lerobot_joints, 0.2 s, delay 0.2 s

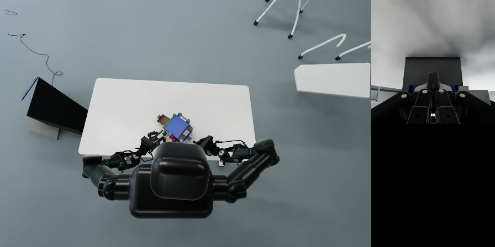R joints 56 -41 -26 108 -113 -8 -23, 278 -113 68, 42 57 -71, -80 60 0, 3. L joints -23 27 -4 -89 131 20 26, 339 100 64, 72 -51 -47, -59 -81 -3, 30. Camera 10 -45 1283, 31 0 -95, 2 -100 1
{"right_j1.pos": 56.3, "right_j2.pos": -41.0, "right_j3.pos": -25.8, "right_j4.pos": 107.9, "right_j5.pos": -113.0, "right_j6.pos": -7.7, "right_j7.pos": -22.8, "right_grip.pos": 3, "left_j1.pos": -23.2, "left_j2.pos": 27.4, "left_j3.pos": -4.0, "left_j4.pos": -88.6, "left_j5.pos": 131.3, "left_j6.pos": 19.5, "left_j7.pos": 25.6, "left_grip.pos": 35}

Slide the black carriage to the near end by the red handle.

{"right_j1.pos": 56.3, "right_j2.pos": -41.0, "right_j3.pos": -25.8, "right_j4.pos": 107.9, "right_j5.pos": -113.0, "right_j6.pos": -7.7, "right_j7.pos": -22.8, "right_grip.pos": 3, "left_j1.pos": -23.5, "left_j2.pos": 29.3, "left_j3.pos": -3.9, "left_j4.pos": -93.7, "left_j5.pos": 132.2, "left_j6.pos": 17.3, "left_j7.pos": 28.0, "left_grip.pos": 36}
